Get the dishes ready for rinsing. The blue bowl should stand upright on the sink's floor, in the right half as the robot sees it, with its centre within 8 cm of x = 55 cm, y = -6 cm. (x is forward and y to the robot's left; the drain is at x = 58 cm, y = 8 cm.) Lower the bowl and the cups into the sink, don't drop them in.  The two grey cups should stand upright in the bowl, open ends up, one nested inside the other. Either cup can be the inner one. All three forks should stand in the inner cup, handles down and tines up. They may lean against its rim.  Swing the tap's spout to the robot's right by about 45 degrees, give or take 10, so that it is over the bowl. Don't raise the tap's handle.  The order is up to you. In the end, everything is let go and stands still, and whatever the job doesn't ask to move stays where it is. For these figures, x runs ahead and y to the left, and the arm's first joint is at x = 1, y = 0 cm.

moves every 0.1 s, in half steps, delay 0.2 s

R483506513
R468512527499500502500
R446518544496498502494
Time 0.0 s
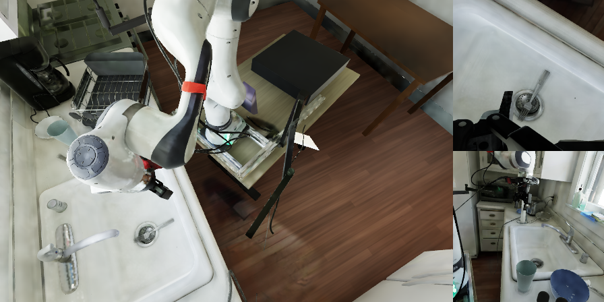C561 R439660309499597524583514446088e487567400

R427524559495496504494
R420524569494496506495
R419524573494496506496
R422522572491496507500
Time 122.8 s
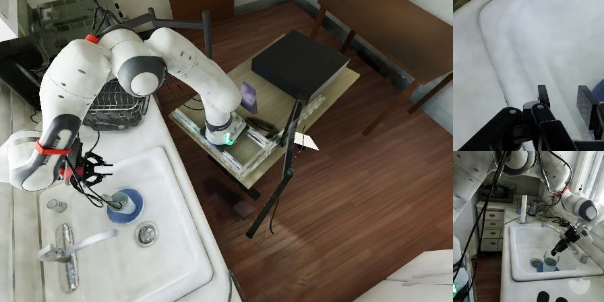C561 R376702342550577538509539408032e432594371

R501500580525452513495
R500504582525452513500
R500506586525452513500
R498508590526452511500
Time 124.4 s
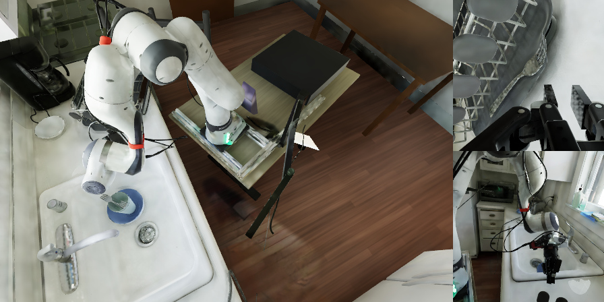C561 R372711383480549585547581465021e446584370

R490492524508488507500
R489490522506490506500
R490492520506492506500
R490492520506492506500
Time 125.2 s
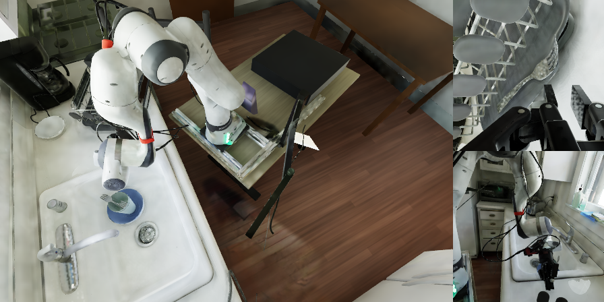C561 R372713388469543585548584475021e446584370

R490486506
R490486506
R491488504
R493492500
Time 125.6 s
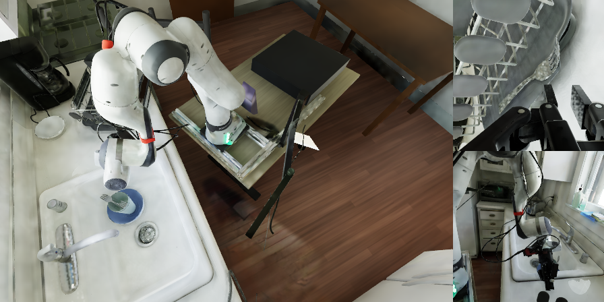C561 R371712388469542585547585475021e447584370

R496496500
hold
hold
hold
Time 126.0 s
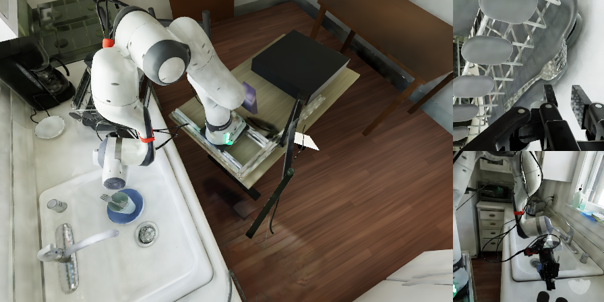C561 R370711388468542585546585475021e447584370

R509508520
R520514540
R530522560
R531524565
R529522561
R518518552
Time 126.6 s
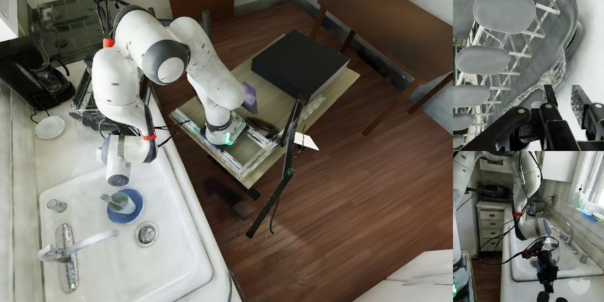C561 R373713394468541585547585477021e447583370

R508514542
R502512536
R500510528
R497510524
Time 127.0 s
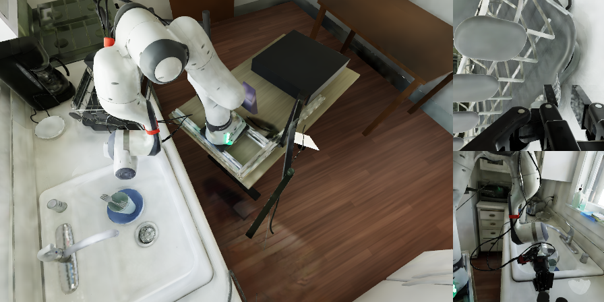C561 R375716401468541585548585477021e446583372

R497510521
R495510520
R494512522
R495512520
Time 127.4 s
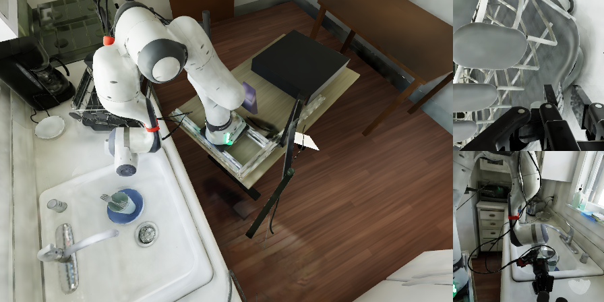C561 R374717404468542585548585476021e446583372

R497512517
R497512512
R499510509
R499510506
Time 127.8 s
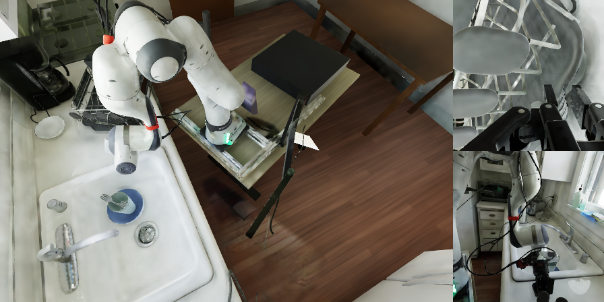C561 R374717405468542585548585476021e445583373

R499510506
R499510506
R499508506
R498508503
R497504501
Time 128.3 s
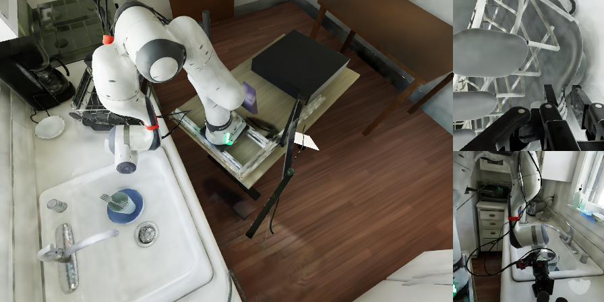C561 R374718406468542585547585476021e445583373

R498502496
R497500493
R497498493
R498498496
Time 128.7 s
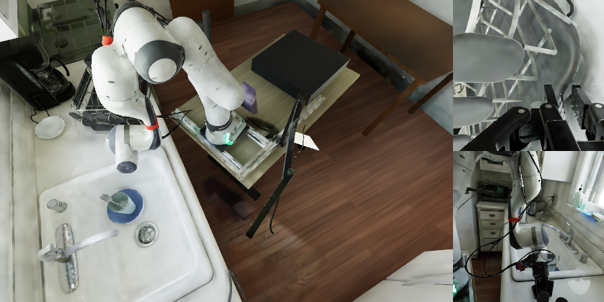C561 R374718407469542585547585475021e444584373

hold
hold
hold
R499498502501502498478
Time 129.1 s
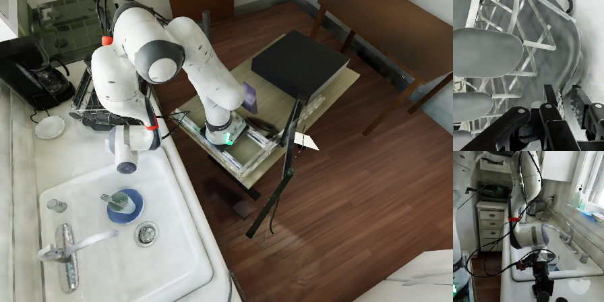C561 R374718406468542585547585475021e444584373

R500498500501502498478
R500498500501502498481
R502500501501502498490
R504502500501500498495
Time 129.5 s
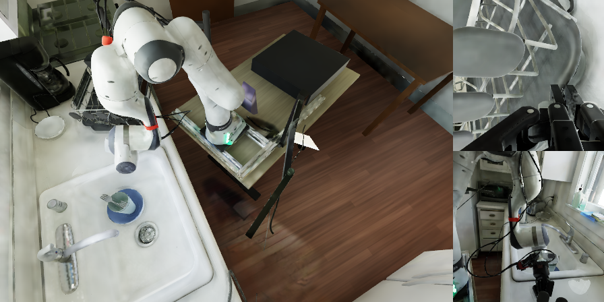C561 R373718406468542585546585475005e444584373

R504502500501500498495
R504502500501500498495
R504502500
R504502500
R504502500
R504502500
R504502500
R504502500
R504502500
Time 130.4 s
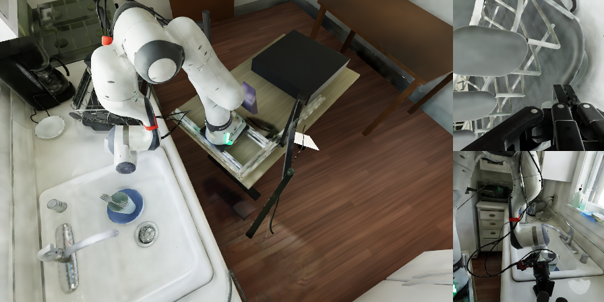C561 R373718406469542585547585476005e444584373

R504502500
R504502500
R504502500
R504502500
R504502500
R508498479
R512492461
R514486434
R514480413
R510466408497500498495
R506452413497502498495
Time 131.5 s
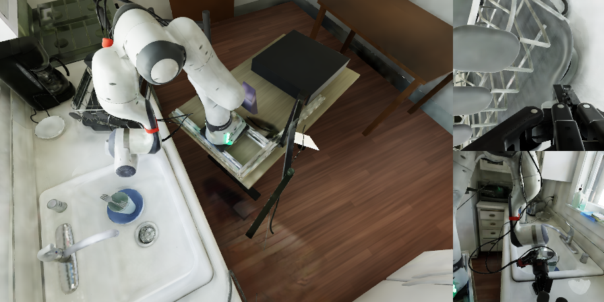C561 R376718400470542586547584475005e446584371

R499432427488508488495
R495414439479514481495
R492394451471518474495
R491382457465520472495
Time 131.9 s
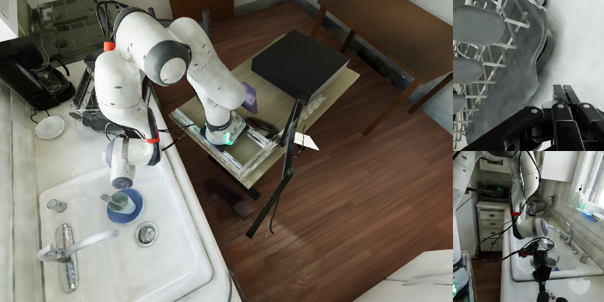C561 R379715387476548584552580470005e449582371

R493378461464520471495
R495378465465520470495
R498382464466520471495
R499386462467520469495
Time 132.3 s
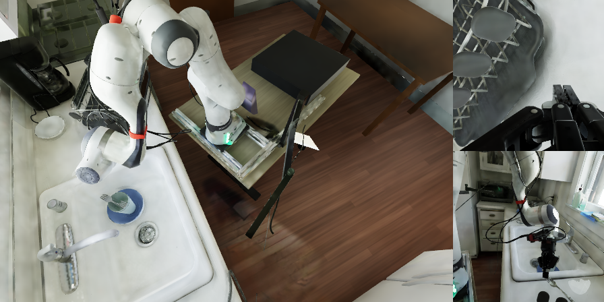C561 R379701380494564576559564451005e454576379

R498396460467520469495
R495402457467520469495
R491412457467522469495
R489420456469522470495
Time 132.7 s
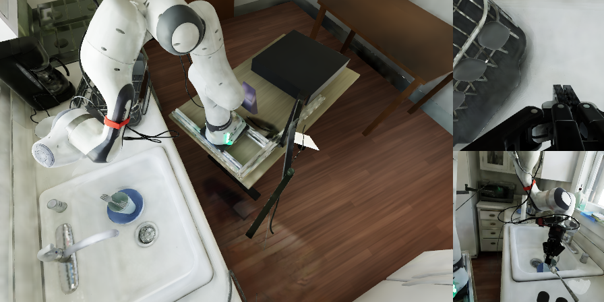C561 R381688372514576563563542435005e457574384

R485430454469522470495
R482440452470522468495
R479454450470522468495
R475464448471522466495
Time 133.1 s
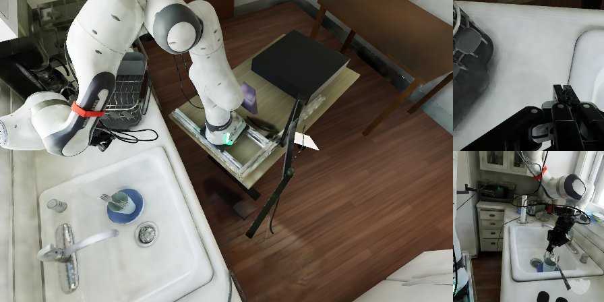C561 R382679363534582545560518422005e455574385

R472474446473522468495
R469480442473522468495
R467490438473522468495
R467496438473522468495
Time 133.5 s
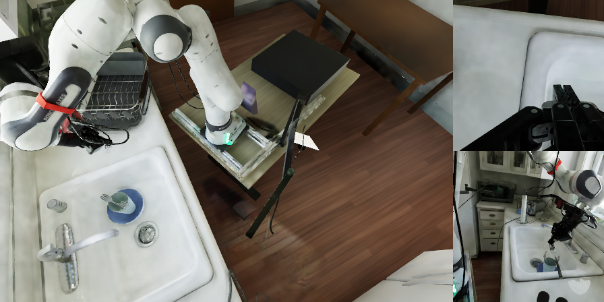C561 R382676353553581526552493415005e447579382

R466506436474522466495
R465512433474522466495
R464520435475520469495
R465522442477518472495
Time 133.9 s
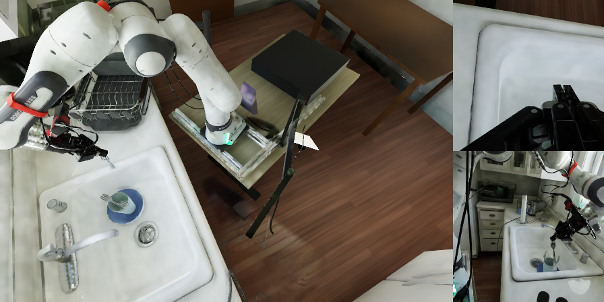C561 R381678341569572506539470413005e437587379

R468520453482514475495
R470514464486512480495
R472508472490510485495
R477502479493508489495
